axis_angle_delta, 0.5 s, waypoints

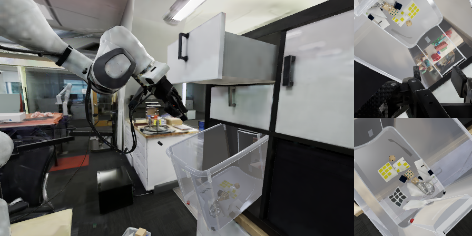R 540 31 448, 71 -1 -70, 48 73 48, 44. Camera 235 -459 521, 48 86 -15, 87 -49 2

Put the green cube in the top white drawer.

position: 13.5 -0.7 -17.6; rotation: 0.69 0.19 -0.70 33.9; gripper: 4.3
